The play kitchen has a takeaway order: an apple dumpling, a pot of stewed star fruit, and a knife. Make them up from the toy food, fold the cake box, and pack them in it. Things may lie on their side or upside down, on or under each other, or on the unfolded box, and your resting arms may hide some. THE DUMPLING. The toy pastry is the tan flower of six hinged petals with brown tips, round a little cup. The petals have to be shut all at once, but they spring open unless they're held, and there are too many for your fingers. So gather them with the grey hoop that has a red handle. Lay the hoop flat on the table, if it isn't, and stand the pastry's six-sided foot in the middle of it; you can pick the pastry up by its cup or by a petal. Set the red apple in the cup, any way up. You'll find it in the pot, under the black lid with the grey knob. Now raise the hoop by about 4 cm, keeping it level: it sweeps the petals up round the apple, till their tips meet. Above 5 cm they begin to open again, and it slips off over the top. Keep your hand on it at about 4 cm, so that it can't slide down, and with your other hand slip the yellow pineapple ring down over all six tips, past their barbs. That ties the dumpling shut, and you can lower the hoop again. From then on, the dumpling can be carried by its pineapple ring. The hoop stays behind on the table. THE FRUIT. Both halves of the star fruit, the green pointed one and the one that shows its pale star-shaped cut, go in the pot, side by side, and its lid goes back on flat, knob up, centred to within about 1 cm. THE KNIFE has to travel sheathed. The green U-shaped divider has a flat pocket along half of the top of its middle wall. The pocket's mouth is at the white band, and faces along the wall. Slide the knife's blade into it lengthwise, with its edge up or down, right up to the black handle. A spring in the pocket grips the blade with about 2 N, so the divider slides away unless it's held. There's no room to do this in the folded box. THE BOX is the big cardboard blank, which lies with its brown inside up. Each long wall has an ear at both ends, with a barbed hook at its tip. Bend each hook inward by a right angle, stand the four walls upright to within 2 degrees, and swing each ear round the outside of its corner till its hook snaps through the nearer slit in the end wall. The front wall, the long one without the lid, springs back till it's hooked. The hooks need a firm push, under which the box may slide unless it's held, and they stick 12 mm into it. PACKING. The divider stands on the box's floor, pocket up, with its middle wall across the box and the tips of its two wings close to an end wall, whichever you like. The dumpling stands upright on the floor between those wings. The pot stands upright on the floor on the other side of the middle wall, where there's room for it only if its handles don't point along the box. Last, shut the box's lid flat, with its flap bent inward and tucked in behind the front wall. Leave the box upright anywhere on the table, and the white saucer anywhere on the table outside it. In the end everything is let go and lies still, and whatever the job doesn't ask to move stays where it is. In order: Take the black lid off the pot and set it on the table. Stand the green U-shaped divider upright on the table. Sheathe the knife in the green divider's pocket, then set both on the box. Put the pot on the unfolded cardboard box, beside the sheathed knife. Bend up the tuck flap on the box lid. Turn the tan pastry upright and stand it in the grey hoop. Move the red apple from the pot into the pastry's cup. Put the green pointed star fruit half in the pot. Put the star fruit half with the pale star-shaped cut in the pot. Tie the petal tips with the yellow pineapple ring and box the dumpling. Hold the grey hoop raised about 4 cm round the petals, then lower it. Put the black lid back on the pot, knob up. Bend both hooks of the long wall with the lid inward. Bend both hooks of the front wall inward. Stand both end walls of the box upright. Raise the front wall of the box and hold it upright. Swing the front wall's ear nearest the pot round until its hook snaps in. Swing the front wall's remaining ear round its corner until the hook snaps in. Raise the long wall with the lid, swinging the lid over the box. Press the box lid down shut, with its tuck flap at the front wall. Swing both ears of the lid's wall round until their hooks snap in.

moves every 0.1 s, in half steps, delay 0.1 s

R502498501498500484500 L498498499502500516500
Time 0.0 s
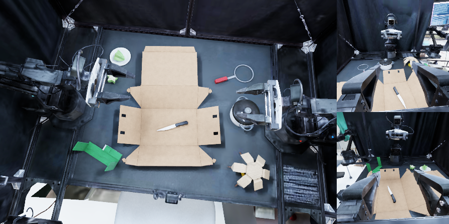C573 R553649302400499507508498600065 L476645314599495489488494401064

R504496501498500467500 L496496500505500532500
R506486502496502460500 L496488499506502541500
R506476502496502460500 L494484498507502543500
R506476502494502459500 L493482497505502543500
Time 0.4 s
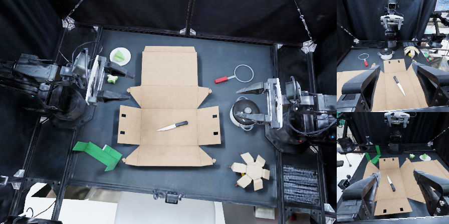C573 R554651303402520508508498600065 L476647314598516489490495401064

R506478502495500457500 L493484495505502543500
R506480502495500457500 L494486498507502543500
R506480502494502459500 L495486496507502543500
R506478500496502460500 L494484498507502543500
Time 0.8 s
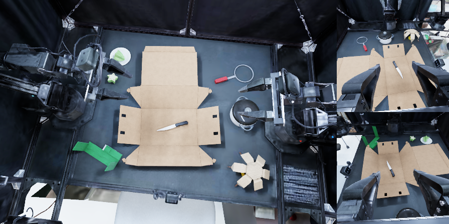C573 R555650303412546508508500600065 L474646314590543489490495401064

R506478500497502458500 L495482496507502543500
R505478498495500457500 L494484498505502543500
R506478496495500457500 L494484498507502543500
R507478498494500459500 L493482497507502543500
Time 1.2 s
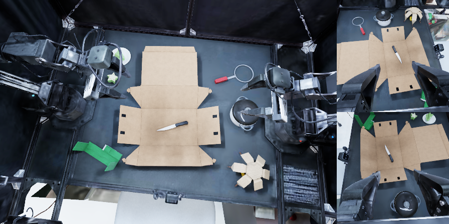C573 R557649304431572507509500600065 L473645314572569491491496401064

R508478501496500460500 L493482497507502543500
R508476501496500460500 L492482499506500541500
R508476501496500460500 L492482499506500541500
R508478501496500460500 L493482497507502542500
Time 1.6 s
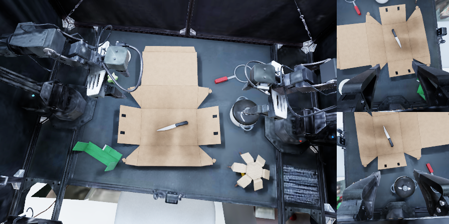C573 R558648304450587505510500600065 L472645314552585493491497400064

R510476502496502460500 L491480496507502543500
R510478502497502458500 L490480498505502543500
R510476502496502460500 L489480500505500543500
R508480501499500476500 L494484500503500525500
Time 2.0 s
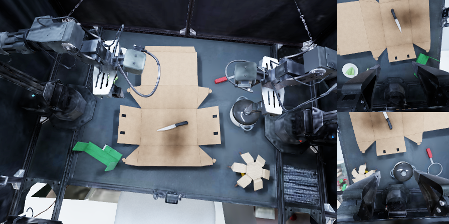C573 R560647304480598502510500599065 L471644314522597496491498400064

R506482500499502491500 L496486499503502510500
R503484499 L498486499
R502484501 L499486497
R502484501 L498488499
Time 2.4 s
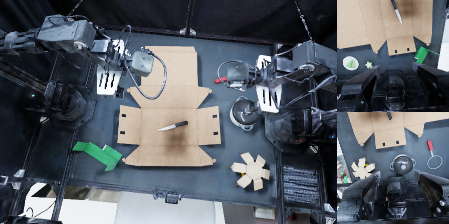C573 R560647304486599501511500599065 L470644314517599497491499400064

R502484501 L499488497
R501484498 L499488497
R503486499 L498488499
R503486499 L499488497
R503484499 L499488497
R503486499 L499488497
R502486501 L498486499
R503486499 L498488499
R503486499 L498488499
R503484499 L499488497
R501486498 L499488497
R503484499 L498488499
R503484499 L498488499
R503486499 L499486497
R503486499 L499488497
R503486499 L499488497
R503486499 L498488499
R503486499 L498488499
R503486499 L498488499
R503488499 L499488497
R504494500 L499488497
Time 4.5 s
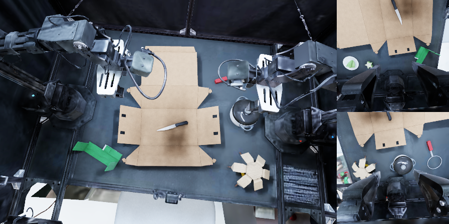C573 R560646304485599501511500599065 L470644314516599497491499400064

R503494499 L499488497
R502496501 L499488497
R502496501 L498488499
R503496499 L499488497
R518520505 L494498487497492501500
R532546510 L489510472493484508500
R541564516 L486518464491482512500
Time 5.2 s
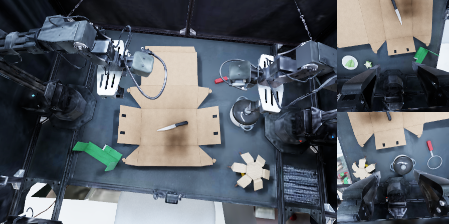C573 R561647304484599501512500599065 L470644313516599497494498400064

R542570518 L482526463492480516500
R545574517 L480528462492480516500
R544574515 L482526463492482516500
R544574515 L480526462492482516500
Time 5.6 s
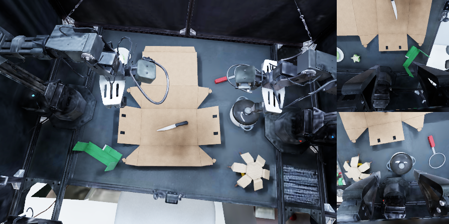C573 R569658308483599502512500599065 L468649307507599492508492401064

R544576515 L482526463492480516500
R543574517 L482526463492480516500
R543576517500498500485 L482526463492480516471
R544578515500498500485 L482526463492480516471
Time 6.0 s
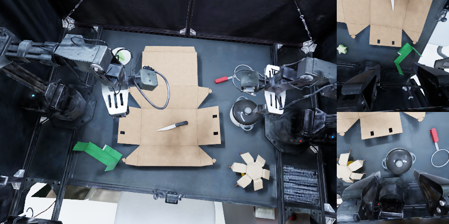C573 R577672311483599502511500599059 L466655300496599487524488404053

R542576514501498498492 L482524463492480516483
R532580510 L481526460492480516500
R523586507 L483526461490480515500
R518586503 L480524462490482513500
